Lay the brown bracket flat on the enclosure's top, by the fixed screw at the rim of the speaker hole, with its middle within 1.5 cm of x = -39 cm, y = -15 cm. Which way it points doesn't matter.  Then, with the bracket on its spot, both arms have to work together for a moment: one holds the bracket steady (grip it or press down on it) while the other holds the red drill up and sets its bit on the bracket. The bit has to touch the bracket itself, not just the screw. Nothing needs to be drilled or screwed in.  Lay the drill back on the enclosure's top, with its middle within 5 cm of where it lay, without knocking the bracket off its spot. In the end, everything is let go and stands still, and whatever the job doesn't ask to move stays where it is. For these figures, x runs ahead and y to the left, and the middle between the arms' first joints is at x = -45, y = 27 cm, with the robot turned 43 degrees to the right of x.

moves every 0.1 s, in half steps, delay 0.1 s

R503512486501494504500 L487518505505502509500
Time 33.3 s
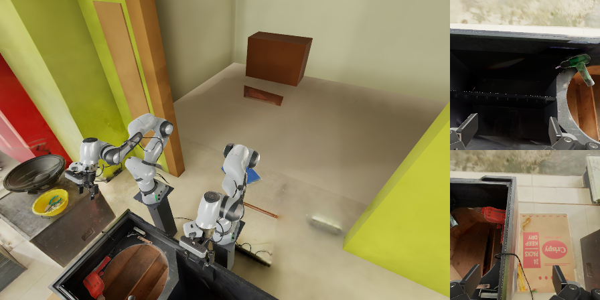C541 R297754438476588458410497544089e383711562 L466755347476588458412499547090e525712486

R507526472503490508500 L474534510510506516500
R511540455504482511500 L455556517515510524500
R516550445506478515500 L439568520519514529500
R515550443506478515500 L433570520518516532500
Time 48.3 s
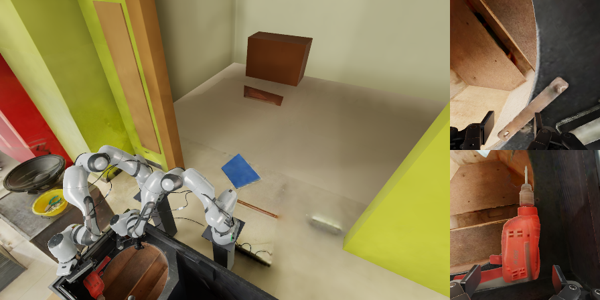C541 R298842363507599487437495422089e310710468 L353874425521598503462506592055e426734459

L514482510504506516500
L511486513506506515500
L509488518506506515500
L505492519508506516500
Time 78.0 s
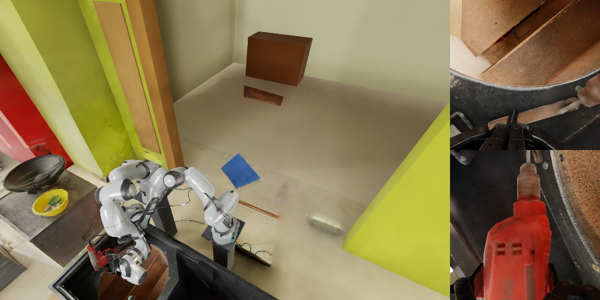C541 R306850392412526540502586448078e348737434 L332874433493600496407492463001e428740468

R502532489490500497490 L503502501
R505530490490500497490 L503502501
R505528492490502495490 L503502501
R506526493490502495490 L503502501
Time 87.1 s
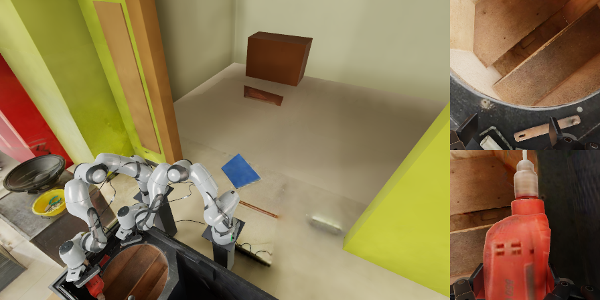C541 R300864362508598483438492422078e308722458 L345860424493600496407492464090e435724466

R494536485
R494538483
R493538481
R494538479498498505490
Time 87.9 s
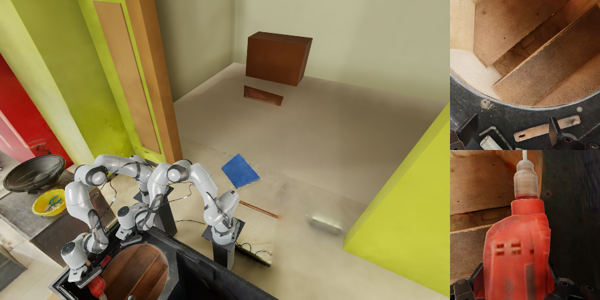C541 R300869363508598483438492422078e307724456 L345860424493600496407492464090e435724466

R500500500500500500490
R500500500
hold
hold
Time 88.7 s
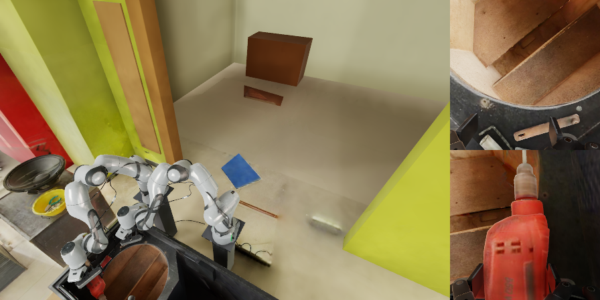C541 R300867361508598482438491422085e307724456 L344860425493600496407492464090e435724466

R503520514
R507538525508500497500
R508548529508500497500
R510552528508500497500
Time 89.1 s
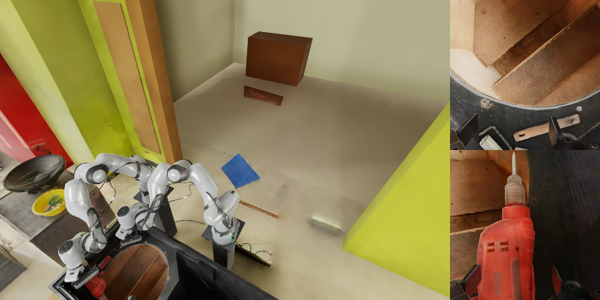C541 R299863359507598480438488422089e308722457 L344860425493600496407492464090e435724466

R510550528508500497500
R510550526508500497500
R510550526508500497500
R510538526508500497500
R510528526508500497500
R510510528508500497500
R511496534508500497500
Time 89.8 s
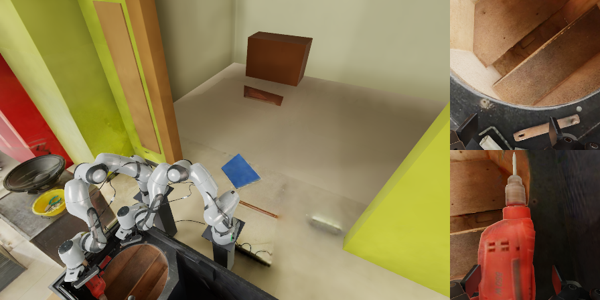C541 R299862359507598480438488422089e308721458 L344860425493600496407492464090e435724466

R511488543509500497500
R513484548509500497500
R515484552509500497500
R517484553509500497500
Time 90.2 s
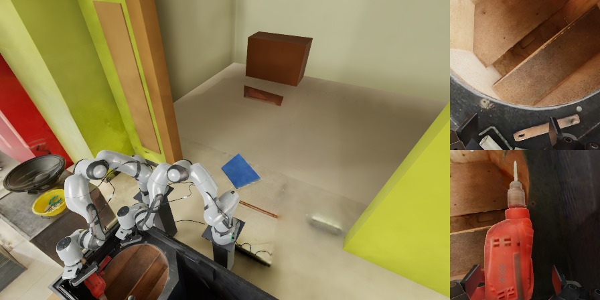C541 R299854360507598480439488422089e309716462 L344860425493600496407492464090e435724466

R515502546509500495500
R514518538507500495500
R511534530507500495500
R510542526507500495500
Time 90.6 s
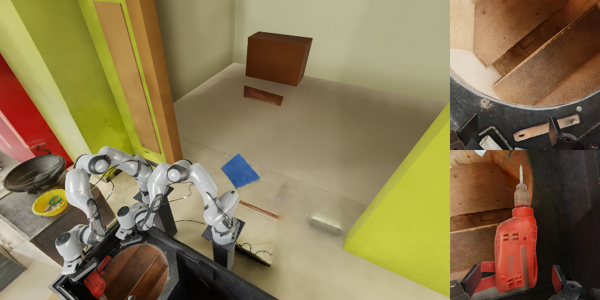C541 R300848363506598480439488422089e311711466 L344860425493600496407492464090e435724466

R510544522507500495500
R509542518507500495500
R506540517505500496500
R506540517505500496500
R506540517505500496500
R506540517505500496500
R506540517505500496500
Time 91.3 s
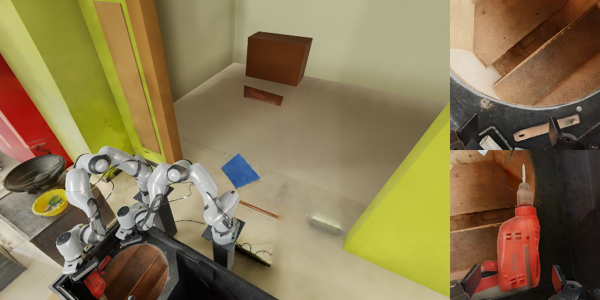C541 R300849364506598481439489422089e311711466 L344860425493600496407492464090e435724466

R505538513505502496500
R502532506
R501522497
R502514493
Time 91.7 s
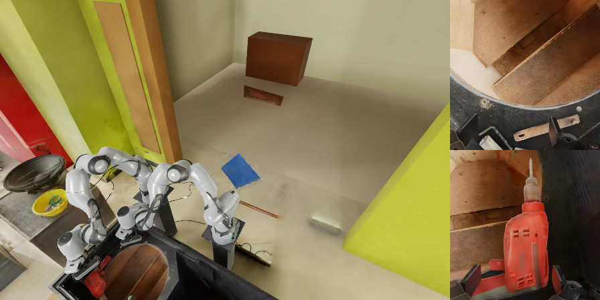C541 R301852367508598483438491422089e310711465 L344860425493600496407492464090e435724466

R500510489
R500510489
R500510489
R500510489
R500510489
R500508489
R500506489
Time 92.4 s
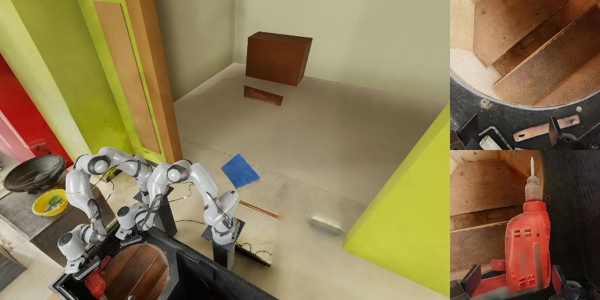C541 R301853367508598483438492422089e310712465 L344860424493600496407492464090e435724466

R498504488
R498502490
R498502490
R498502490
R498502490
R498502490
R498502490
R498502490
R499502492
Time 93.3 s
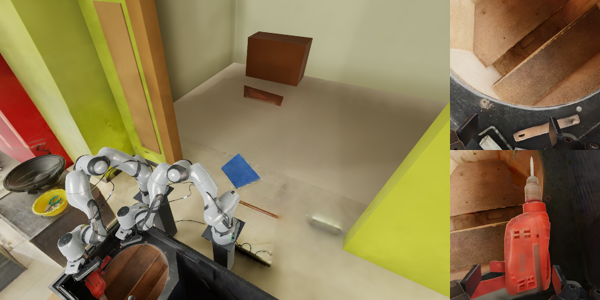C541 R301853367508598483438492422089e310712465 L344860424493600496407492464090e435724466

R500500494
hold
hold
hold
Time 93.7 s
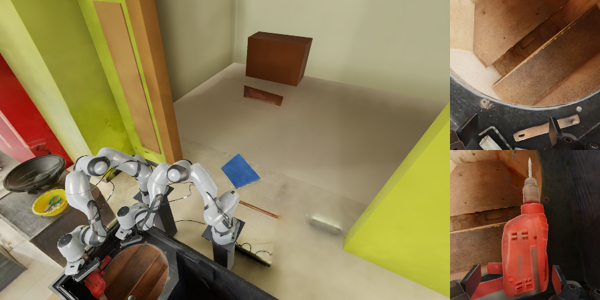C541 R301853366508598483438492422089e310713464 L344860424493600496407492464090e435724466

hold
hold
hold
hold
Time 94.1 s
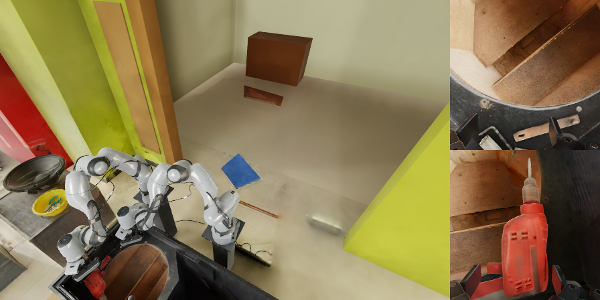C541 R301853366508598483438492422089e310713464 L344860424493600496407492464090e435724466

done
